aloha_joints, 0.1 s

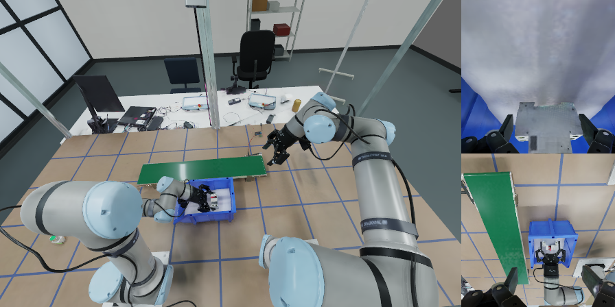R joints 70 -106 102 -74 -62 -293, 391 -238 374, -2 50 -87, -100 -1 1, 88. L joints -97 -105 -143 -17 47 -99, 342 16 58, 0 -69 -72, 100 0 0, 88. Camera -74 -61 971, 64 -3 -77, -7 -100 -2
[-1.684, -1.829, -2.490, -0.288, 0.816, -1.732, 1.00, 1.222, -1.857, 1.778, -1.291, -1.083, -5.120, 1.00]

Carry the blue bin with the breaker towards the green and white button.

[-1.678, -1.738, -2.477, -0.392, 0.812, -1.724, 1.00, 1.222, -1.857, 1.779, -1.291, -1.083, -5.120, 1.00]
